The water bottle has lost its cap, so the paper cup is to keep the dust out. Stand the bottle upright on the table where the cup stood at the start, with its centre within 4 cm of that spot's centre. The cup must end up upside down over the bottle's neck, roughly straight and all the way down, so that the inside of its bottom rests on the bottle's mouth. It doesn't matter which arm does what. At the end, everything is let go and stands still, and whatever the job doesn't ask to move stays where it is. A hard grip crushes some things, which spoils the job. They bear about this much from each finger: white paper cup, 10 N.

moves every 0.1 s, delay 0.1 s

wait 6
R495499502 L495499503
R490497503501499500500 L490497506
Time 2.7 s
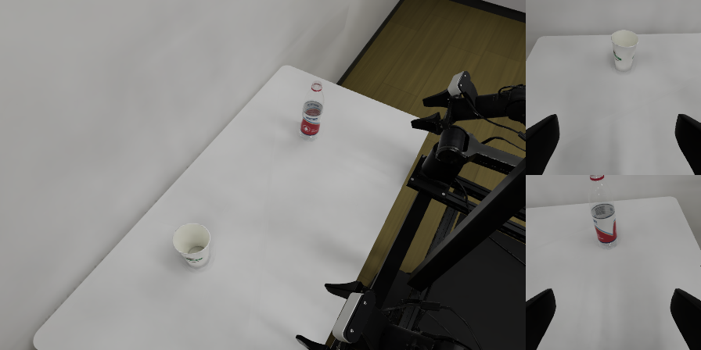C555 R605679425426556538552510585100 L524673294430555545554500584099

R477495508502498501500 L476493515
R465493513503497501500 L463491523500501500500
R451495518504496502500 L448493534501502501500
R442496522505495503500 L438496542501502502500
R439502523506495504500 L434505546502502502500
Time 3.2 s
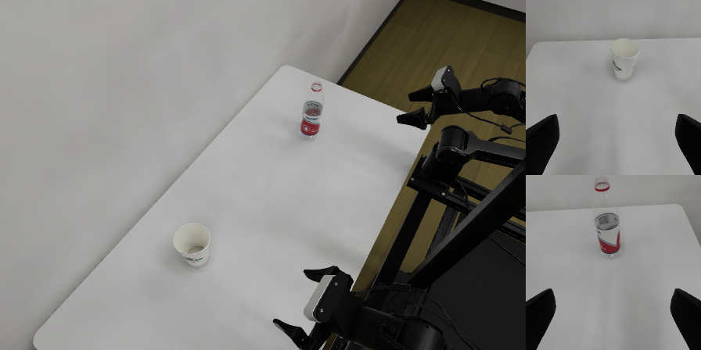C555 R591679430425555537549508587100 L509671304431556546555500583099

R439506524506496505500 L433512548502502503500
R444513523507496505500 L438523547502502503500
R447517523507497505500 L442531548502503503500
R455521522506498505500 L450540545502503503500
R460524522506499505500 L456545542502503503500
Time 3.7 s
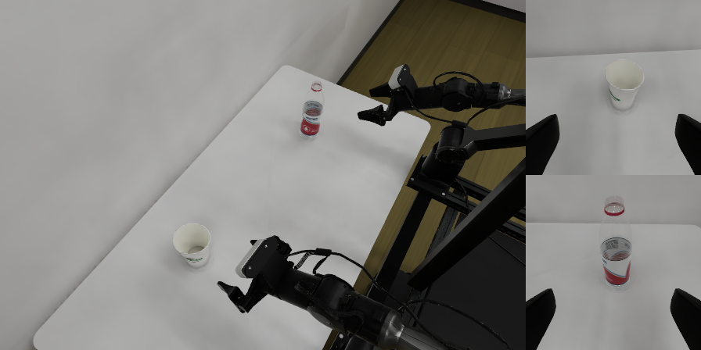C555 R568686439421550536544505589100 L484683322432555548558500581099

R469523518507499504500 L467544534502503503500
R477520516507499504500 L475541528502503503500
R486514512505501503500 L484528519502502502500
R491509508503501502500 L490519513502501502500
R495504505503500501500 L496510508
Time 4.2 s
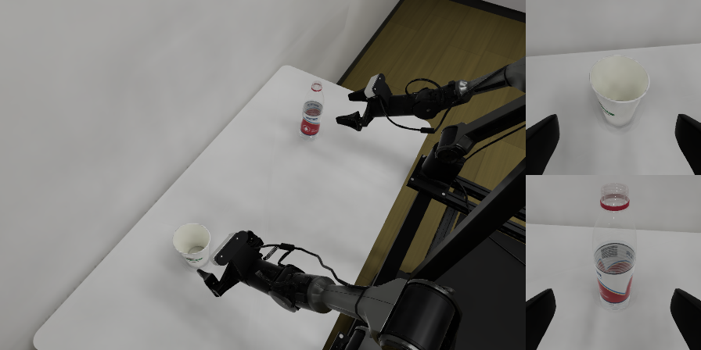C555 R559695444420546538544501590100 L474699332433555550561501580099

R497502503 L498505505
R499501502 L499502503
L499502501
L500502501
L500502501
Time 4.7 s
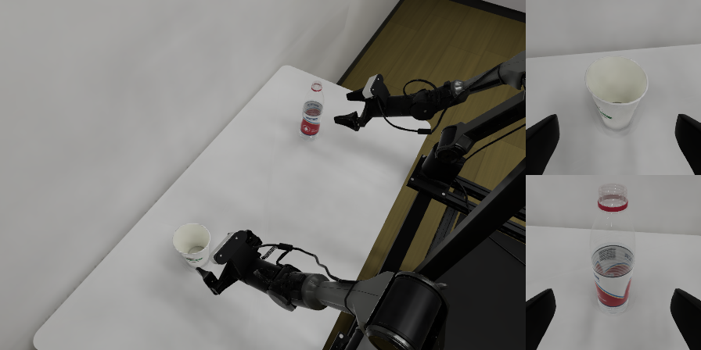C555 R559696445420545539544501590100 L474700333433554551561501579099

hold
hold
hold
hold
hold
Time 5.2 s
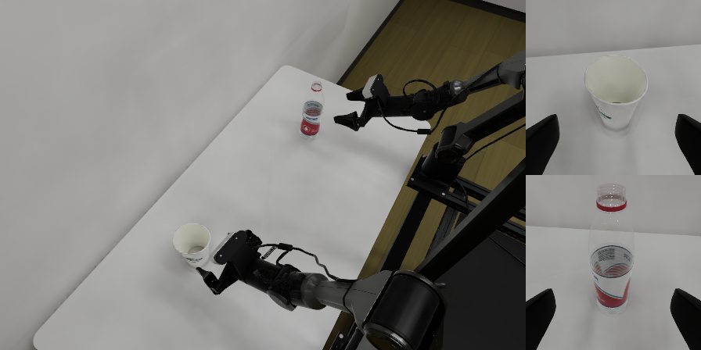C555 R559696445420545539544500590100 L474700333433554551561500579099

R497501501 L497503502
R495503502 L494505504
R488506505500500501500 L486511510501500501500
R481506508 L479514516
R472508513502500504500 L471518522503500503500
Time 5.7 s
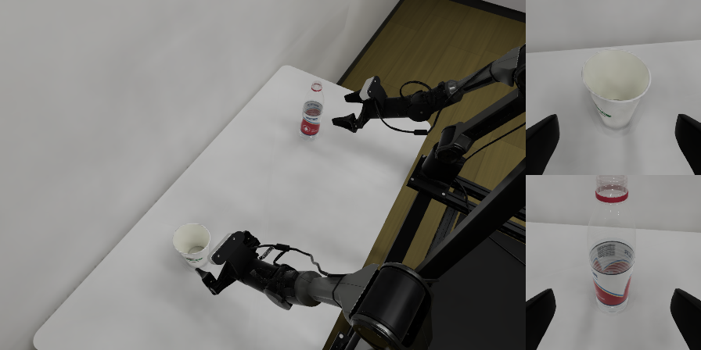C555 R557700446420547538544500590100 L471706335433555550561501579099

R466508516502500505500 L467521525503500504500
R463509517502500505500 L467520524504500504495
R462510517502500505500 L470518523503501504495
R466508515502499505490 L477511518503500503495
R470506513502499505490 L483506512503500502495
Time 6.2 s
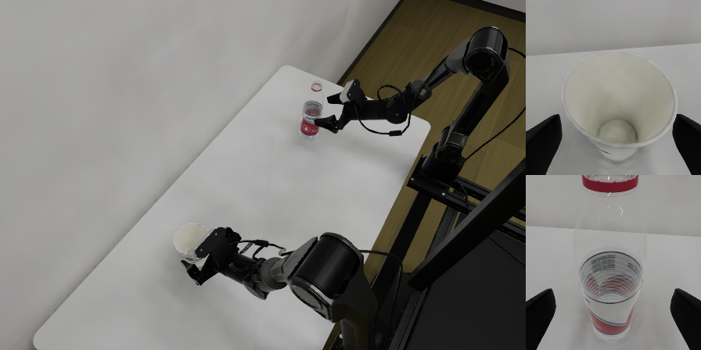C555 R544707452419544539543500590095 L460716344432552552561501580094

R477503510502500504486 L490500508502500502495
R483500507501500503490 L494497505502501502495
R490497505501500503495 L496496503501501501495
R493496503 L496496503501501501495
R495495502500501502469 L496496503501500501495
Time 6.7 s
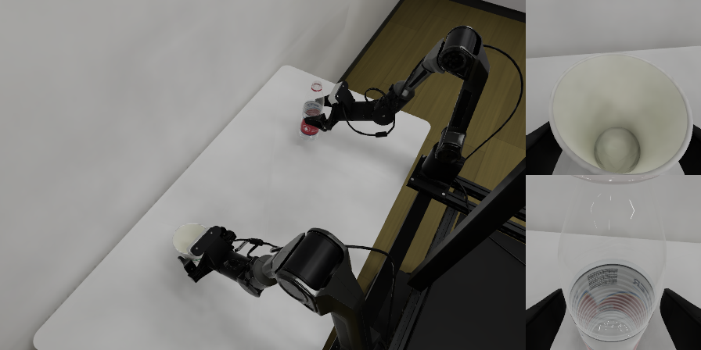C555 R539709455418541539543500591082 L458717345431551552561501579085

R495495502500501502469 L497497502501500501495
R495495502500501502484 L498498502501500500495
R495495502500501501488 L498498501501500500495
R496495502500501501488 L499499501500500500495
R497495502500501501488 L500500500500500500495
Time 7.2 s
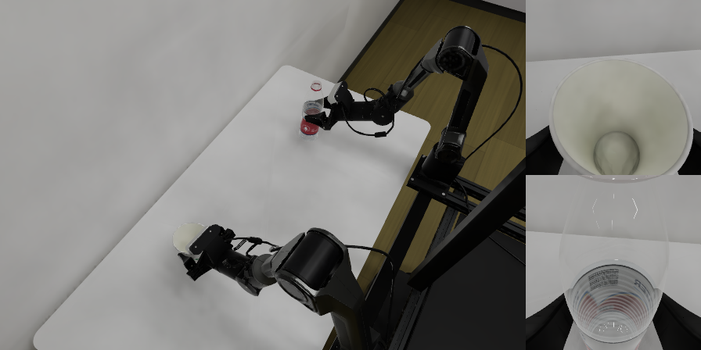C555 R538709455418542539543500590064 L457716346431550553561500579078

R498492501 L500498500500500500495
R499489501 L500496499500500500508
R499482501 L500480500
R499474500 L500464500
R498468501502499503490 L500444500
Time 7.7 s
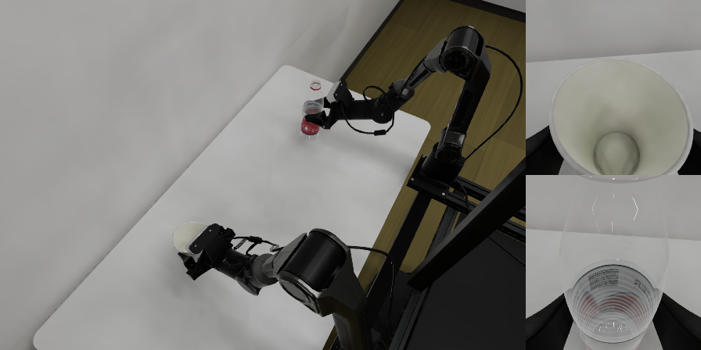C555 R539709455420546539543500590064 L458712346431550553561500579078

R496464502503499505490 L500433499
R495467502503500506490 L501445499
R494472501503499505490 L502460498
R495477502503499505490 L502480498
R495481502503499505490 L502490498
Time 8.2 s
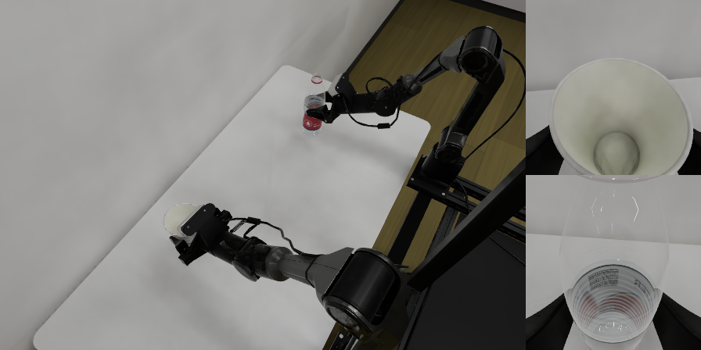C555 R539703455420546538543500590064 L457693347431550553561500579078

R495482502503500506490 L501494499
R494482501503499506490 L501495499
R495482502503499506490 L500494499
R495481502503500506490 L500494499
R495484501503499505490 L500495499
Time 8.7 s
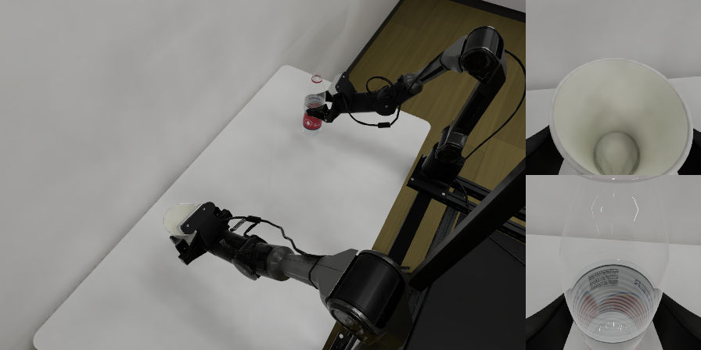C555 R539702455419545538543501590064 L457693347431550553561500579078

R496488501503499504490 L500497499
R498493501
R499497500
hold
hold
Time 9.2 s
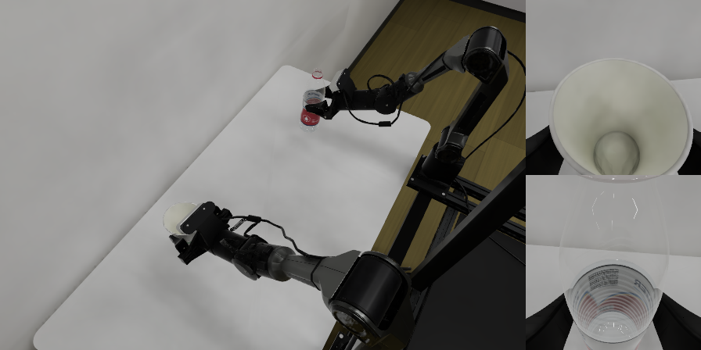C555 R538699455418541539543500590064 L457692346431550553561500579078

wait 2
R498500497 L501498500501499499500
R495500494500499500490 L501496499503498499500
R489500485499497500490 L502492497508496498500
R484500477499495500490 L503489496512494497500
R476501466499492499490 L504484493518492496500
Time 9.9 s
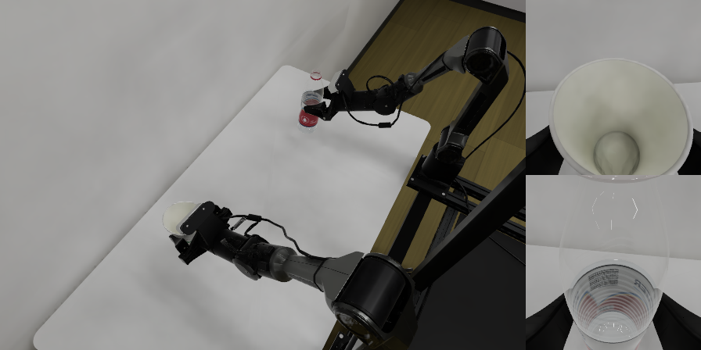C555 R533697450415539535538500593064 L458689345430547554557491582078

R471504458499491499490 L505480491522490496500
R464506447498488498490 L506476490526489496500
R459507439498486497490 L506474490528489495500
R453507430498485497490 L505473489529489495500
R450507425499484497490 L505473489530489494500
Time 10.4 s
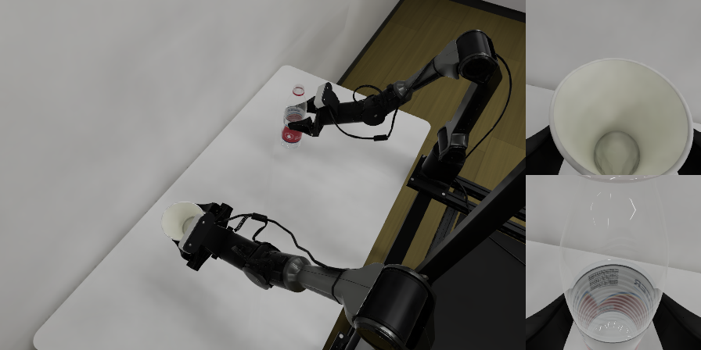C555 R518696429410538519521501598064 L460680342425534556544462581078

R449507422499483497490 L506474489530489494500
R449507422499483497490 L506474488530489494500
R449507421499483497490 L505474488530489494500
R449507421499483498490 L505474488530489494500
R449507421499483497490 L506474489530490494500
